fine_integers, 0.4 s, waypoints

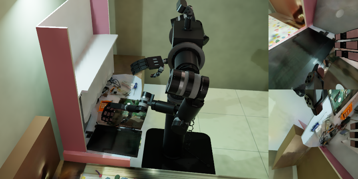R 274 -423 177, 31 67 -67, 94 -34 9, 117, tips -36 85 166, 68 209 226, 63 236 201, 63 256 169. L 446 127 66, -8 -40 -91, -98 -15 15, 88, tips -29 -96 159, 6 -186 190, -3 -212 168, -3 -230 138. Camera 117 1550 1361, 12 -82 -56, -99 -14 0
27399,-42330,17737,-20635,-15162,-9923,11700,-3586,8540,16619,6752,20915,22578,6345,23623,20064,6294,25612,16898,44559,12708,6641,21188,-17733,2843,8844,-2852,-9580,15869,560,-18561,19025,-276,-21218,16810,-339,-23011,13789

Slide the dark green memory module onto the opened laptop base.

27406,-42324,17748,-20631,-15180,-9928,11688,-3580,8549,16606,6725,20908,22573,6300,23608,20055,6259,25601,16892,44193,12572,6633,21204,-17824,2869,8777,-2830,-9606,15825,640,-18504,18967,-315,-21189,16792,-379,-22980,13772
